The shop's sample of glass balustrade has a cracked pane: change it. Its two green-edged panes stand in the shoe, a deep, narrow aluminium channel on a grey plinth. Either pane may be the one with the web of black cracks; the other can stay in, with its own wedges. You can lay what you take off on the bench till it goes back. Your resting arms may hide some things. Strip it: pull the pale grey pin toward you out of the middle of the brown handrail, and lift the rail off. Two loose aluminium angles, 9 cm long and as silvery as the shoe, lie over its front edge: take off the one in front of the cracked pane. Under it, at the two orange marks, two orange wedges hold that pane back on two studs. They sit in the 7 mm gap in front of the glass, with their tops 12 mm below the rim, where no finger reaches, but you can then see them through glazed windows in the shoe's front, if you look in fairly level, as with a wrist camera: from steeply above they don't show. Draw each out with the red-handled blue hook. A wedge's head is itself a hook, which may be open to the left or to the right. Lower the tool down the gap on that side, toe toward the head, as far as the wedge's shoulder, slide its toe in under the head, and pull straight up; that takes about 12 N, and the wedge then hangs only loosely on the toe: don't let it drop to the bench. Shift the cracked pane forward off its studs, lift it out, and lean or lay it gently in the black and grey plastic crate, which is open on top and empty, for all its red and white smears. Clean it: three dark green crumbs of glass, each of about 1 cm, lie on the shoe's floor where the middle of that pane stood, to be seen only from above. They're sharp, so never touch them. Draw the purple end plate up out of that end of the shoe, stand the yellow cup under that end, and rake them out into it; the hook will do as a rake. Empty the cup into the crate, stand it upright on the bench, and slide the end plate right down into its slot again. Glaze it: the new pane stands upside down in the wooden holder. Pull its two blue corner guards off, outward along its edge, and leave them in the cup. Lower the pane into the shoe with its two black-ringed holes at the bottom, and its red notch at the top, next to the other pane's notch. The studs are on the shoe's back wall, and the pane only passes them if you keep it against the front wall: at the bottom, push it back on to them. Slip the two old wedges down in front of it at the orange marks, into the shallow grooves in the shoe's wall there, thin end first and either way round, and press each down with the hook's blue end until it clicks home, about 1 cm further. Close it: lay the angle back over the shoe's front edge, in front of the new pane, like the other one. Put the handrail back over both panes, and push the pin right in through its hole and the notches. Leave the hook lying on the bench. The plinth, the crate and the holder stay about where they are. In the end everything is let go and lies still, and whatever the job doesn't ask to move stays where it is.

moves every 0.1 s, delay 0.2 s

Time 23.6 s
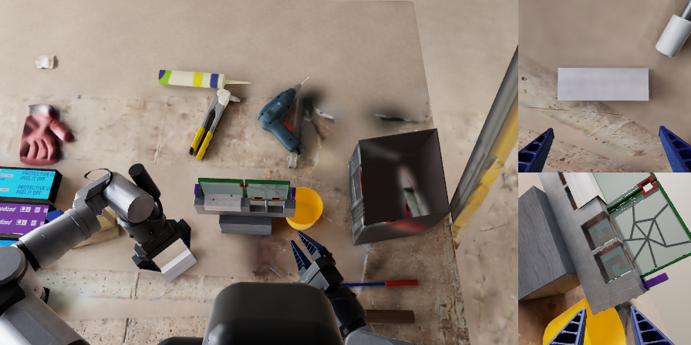C565 R529752329440524576530418549037e616698248 L448764321522595479572499569064e394681288

R548499485477487485500 L521439512497473498478
R552504484476488483500 L519439513497469501491e497482497
R553507483477491484500 L519440511499471501500e498483497
R557512483478493484500 L519442510500473501500
R557515482477496486500 L516449507502479501500
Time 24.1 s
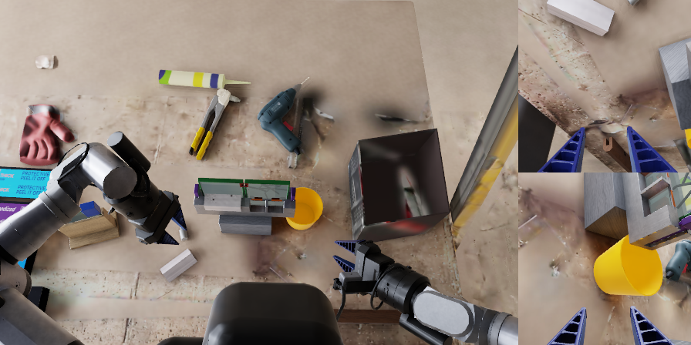C565 R553755320439565545500443582037e624663251 L458735327532594487531503595037e393670287

R557516484478498487500 L514456505503485500500
R554518483479501490500 L510470502503490499500
R550520484479503493500 L507481500503495499500
R539520487482505498500 L503492499
R530518493486506500500 L500498500
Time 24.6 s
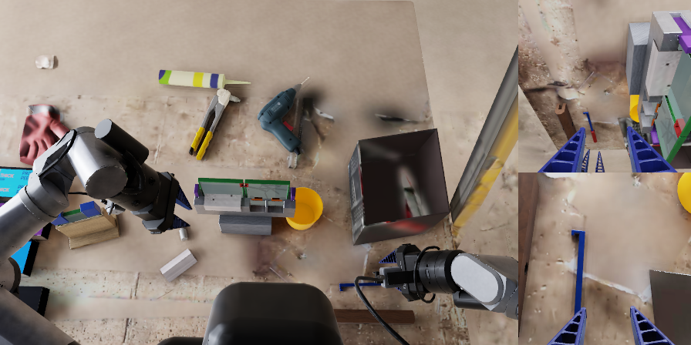C565 R581765308454588509489485598037e623658252 L465716329535594499504500600037e393663286

R515516496490504501500
R504514499495503501500
R500507500
Re501506498
Re501505498
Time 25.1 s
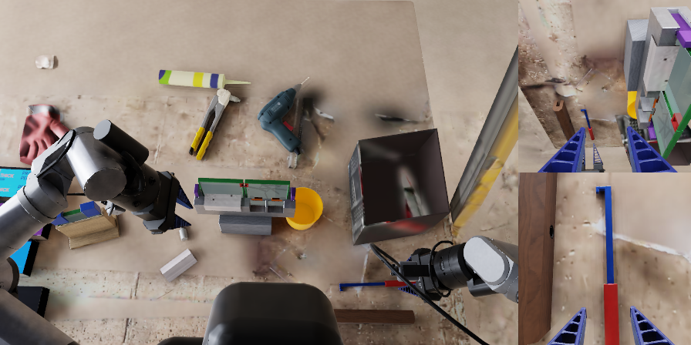C565 R589773306454589499496500600037e624667255 L465715329535594499504499600037e392662286

hold
hold
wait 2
R495506501
R490513502
R484520502
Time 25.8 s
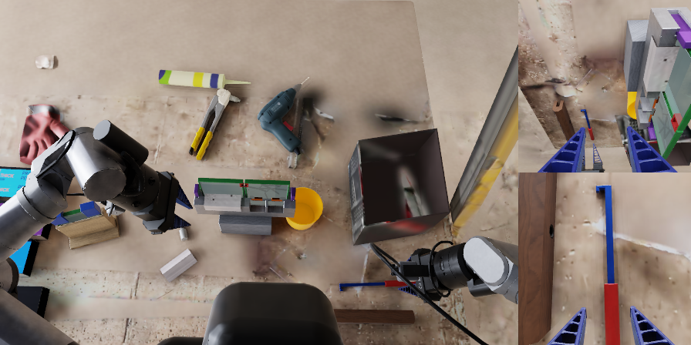C565 R588774306454589498496500600037e624669255 L465715329535594499504499600037e392662286

R482524502
R483522501
R487519501
R491515501
R493513501
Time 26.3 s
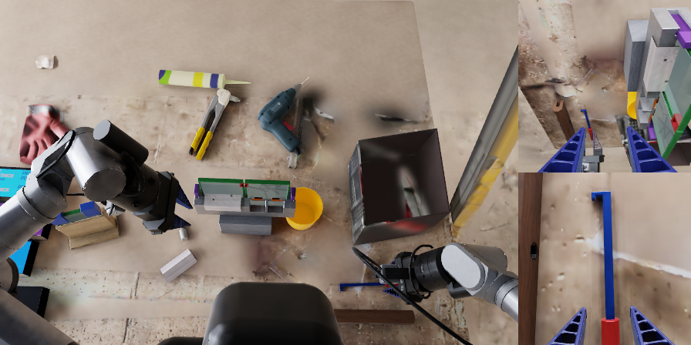C565 R581785307454589498496500600037e623677257 L465715329535594499504499600037e392662286

R497507501500500500463
R499501501500500500463
R500500501500500500479
R500500500500500500494
R500500500500500500494
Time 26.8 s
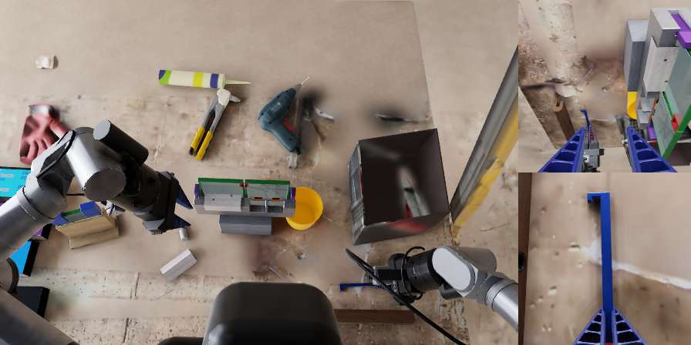C565 R579788307454589498496500600008e623680258 L465715329535594499504499600037e393662287

R500500500500500500494
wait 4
R500489500 L510497503499497500500
R500478500 L519495506498494500500
R495469506506491497493 L535490511496490499500
R491466511512482494493 L547487515494486499500
R485467516516476492493 L555484517493483498500
R482471518518473491493 L558483519492481497500
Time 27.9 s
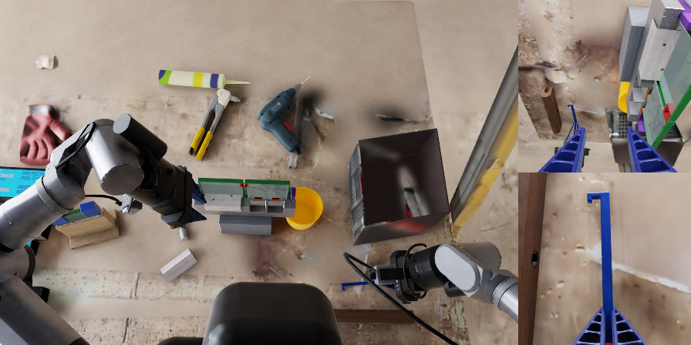C565 R578778309458591500484493599008e623674258 L479712334536593499488506599037e402662294

R478472519518473491493 L559482520491480495500
R479472519517473491493 L559482520490479494500e547501522
R478471520517472491493 L558482520491480494500e547501518
R479471521518472491493 L558481518491482493500
R477470521518473492493 L550484517493486493500
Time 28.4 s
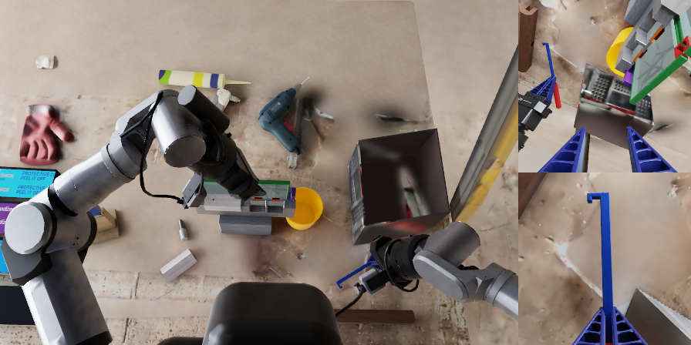C565 R569764319472595513436472572008e623667259 L509704344544590498453526585037e424661307

R476470521517473491493 L542488515494489494500
R476469521517472491493 L529492511496492496500
R474468522517472492493 L519494507498495497500
R476467522517473492493 L509497504
R475465522517472492493 L503499501
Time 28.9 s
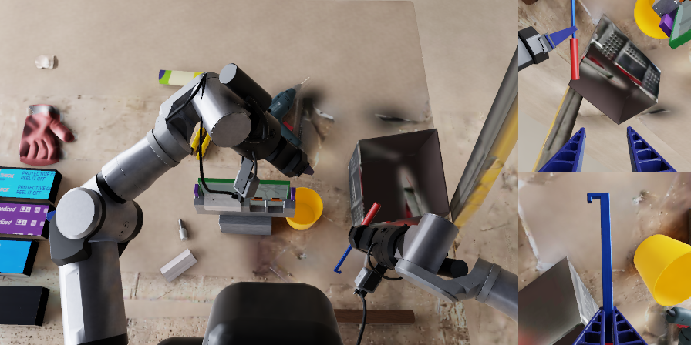C565 R557748330476592530407469520008e622666263 L529698350553584498442538572036e440660311

R476465522518473492493
R476465522518473492493
R476466520517473492493
R478466520517474493493
R483472517515478494493
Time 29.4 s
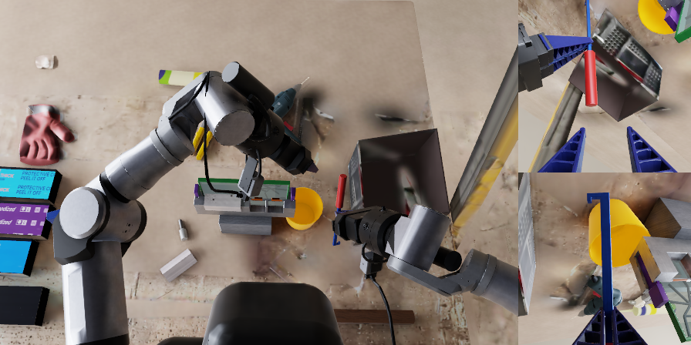C565 R544729342469583546410490458008e621665266 L529698351554584498442539571036e441660311

R486477514513482494493
R491485509509487496493
R494490506506491498493
R499495503503496499493
R500497501
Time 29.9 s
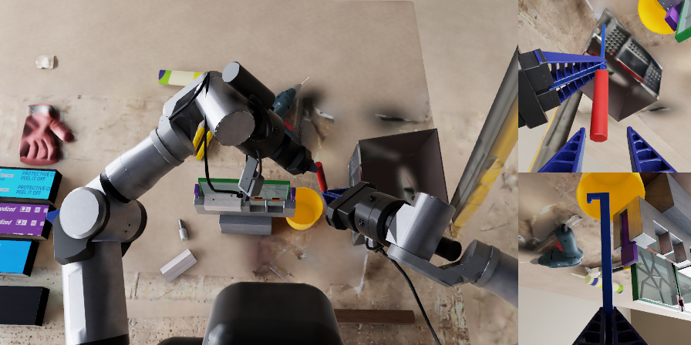C565 R538721346463578551424506435008e620664267 L529698351554584498442539571036e441660311

R501498501
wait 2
L504506497502502500500
L509513495504503500500
L510518494503503501500
L510518495502503501500
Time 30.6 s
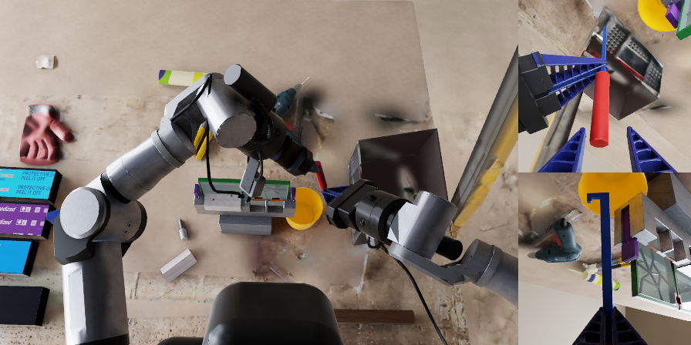C565 R538721347462577551424506435008e620664267 L531700350554584500443536574036e442661311

L509516497
L507514498
L504508499500500500463
L501503499499500500463
L500501499499500500478
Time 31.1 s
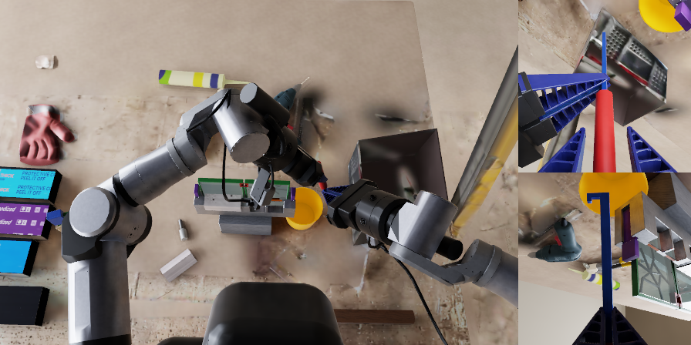C565 R538721347462577551424506435008e620664267 L536707349553585501444534576019e443664312

L499501499500500500484
L499501499500500500484
L499501499500500500484
hold
hold
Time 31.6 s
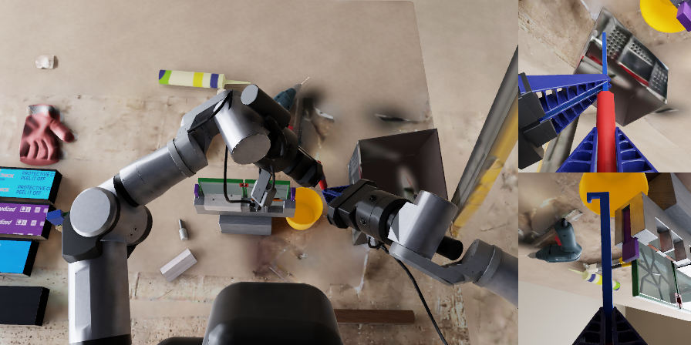C565 R539721347462577551424506435008e620664267 L536707349554584501444535575016e443664312

hold
hold
R499500500500500500530
R499500500500500500529
R500500500500500500520
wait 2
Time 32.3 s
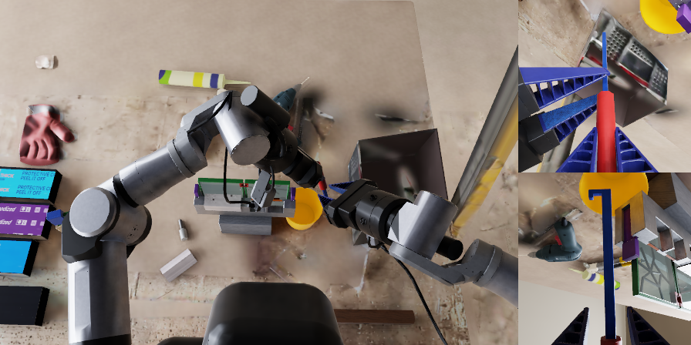C565 R538721347462577551424506435035e620662266 L536707349553585501444535575016e443664312

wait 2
R504493494
R507485489
R501484485496505505500 L494498501502503503490
R493488482491510510500 L487496501504506505490
R478502486486514514500 L473492502507511506490
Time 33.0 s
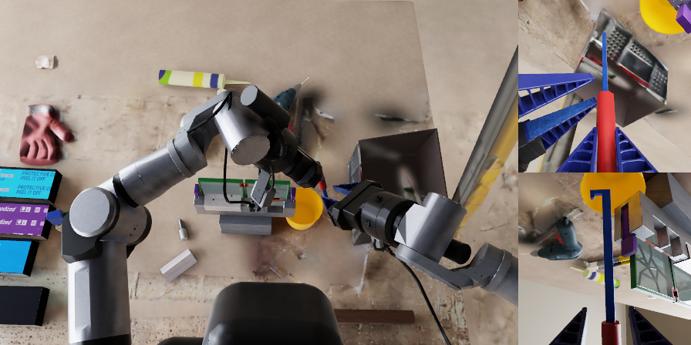C565 R539715342461578549420498439035e620661266 L534707349551586501446531578016e441663312

R466515491483517516500 L460491503509515508490
R466517491485514515500 L450489501511520507490
R473513492488511513500 L445489498512526506490
R483508495492508509500 L445493498511526505490
R490506495494505505500 L451495496510524504490
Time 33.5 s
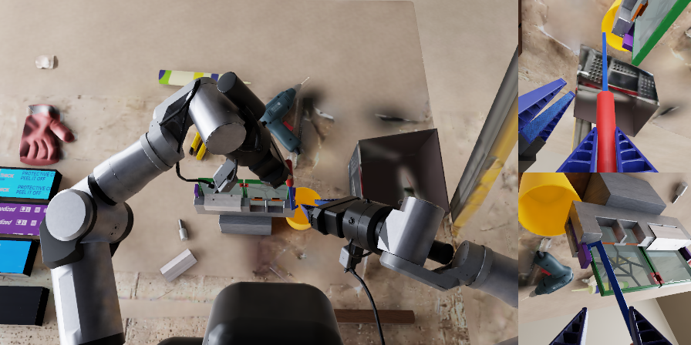C565 R526720338452578541413464467035e619666271 L509702348539592501478509597016e432660310

R496504497497502502500 L464504504507519503490
R498502499 L477512511505514503490
L489515514502506502490
L498513513
L501508507
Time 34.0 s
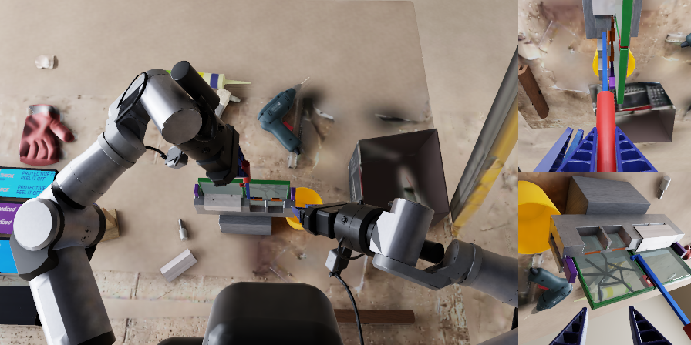C565 R524721337451578540413460471035e618668273 L495705351535594501504498600016e424661308

L501503503
hold
hold
L500505502501501499490
L499509502501502499490
L498511501
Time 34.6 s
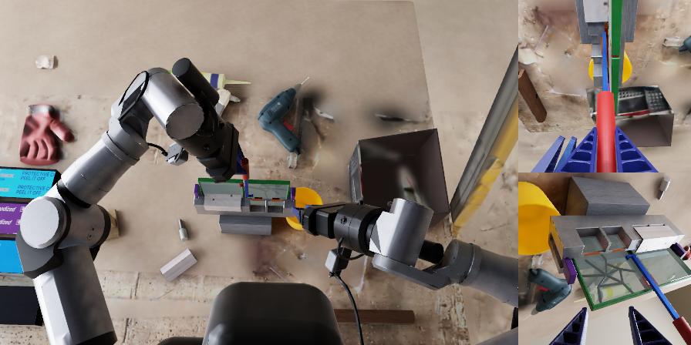C565 R524721337451578540413460471035e618668273 L495708353535594501505498600016e425662309

L499510501
L499513501
L499515501
L499515500
L500514500
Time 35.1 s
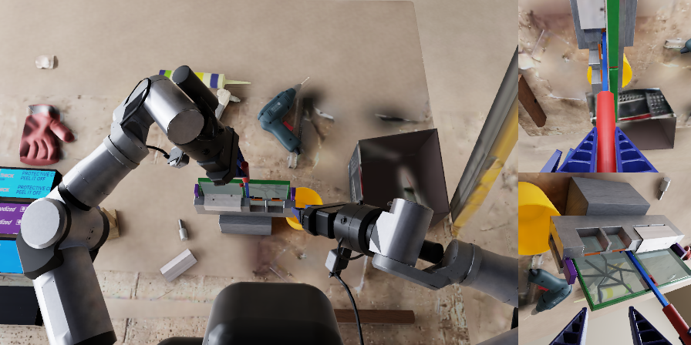C565 R524721337451578540413460471035e618669273 L495714354536593500506498600016e424665309

L500508501
L500503500
L503500500499500500490
L507500500
L508500500
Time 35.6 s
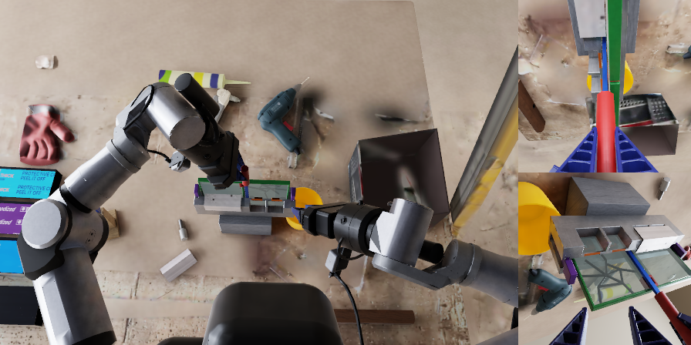C565 R524721337451578540413460471035e618669273 L495717354536593500505498600016e424667309

L507500500
L505500501
L502499501
L500495500
L500491500
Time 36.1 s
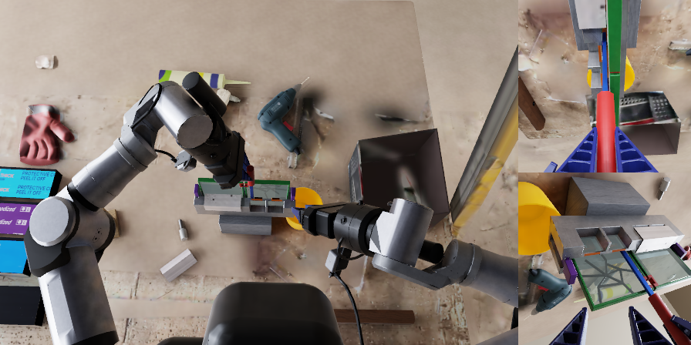C565 R524721337451578540413460471035e618669273 L498717354536593499506499600016e426667309

L500488500
L500487500
L501485500
L502483500
L501482500
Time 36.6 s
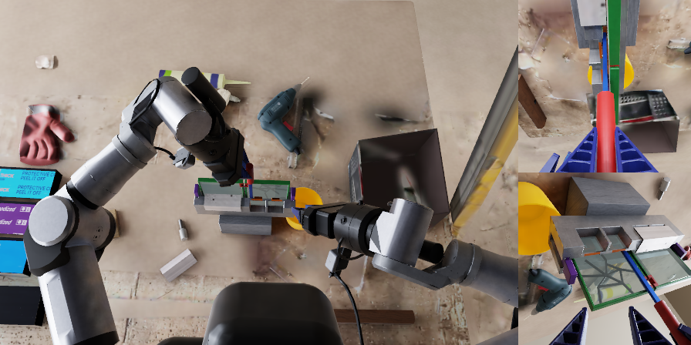C565 R524721337451578540413460471035e618669273 L497713354535594499506499600016e427664309

L501481500
L502482500
L501484500
L501491500e502489498
L501496500e501492499
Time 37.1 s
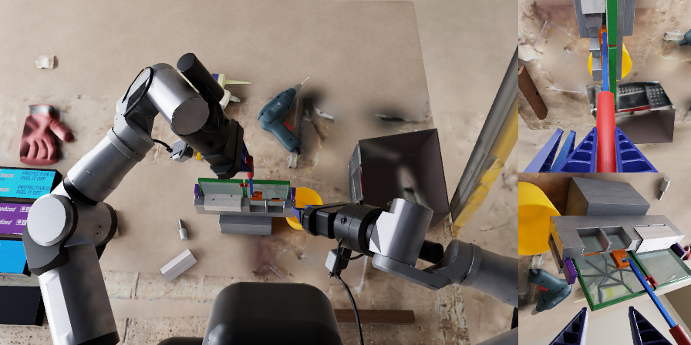C565 R524721337451578540413460471035e618669273 L498704353536593499506499600016e429660309

L498500502
hold
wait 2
L500494501
L500488500
L501484498500501499490
